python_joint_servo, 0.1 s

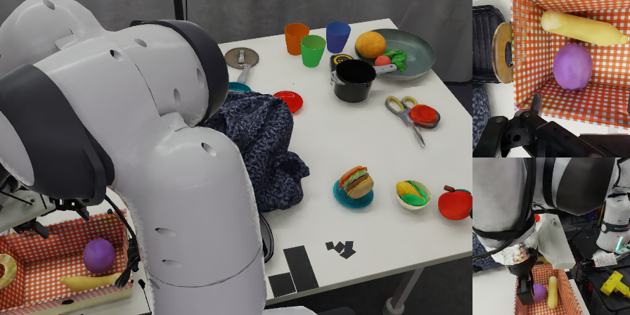R joints 4 18 29 -126 -28 125 53, 436 222 145, -7 -33 -94, -1 95 -33, 88. Camera -175 33 965, 64 -17 -75, -25 -97 0
arm.servo_j([0.065, 0.313, 0.513, -2.195, -0.490, 2.176, 0.923])
arm.gripper.move(0.088)

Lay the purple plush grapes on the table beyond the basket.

arm.servo_j([0.068, 0.356, 0.498, -2.203, -0.528, 2.211, 0.957])
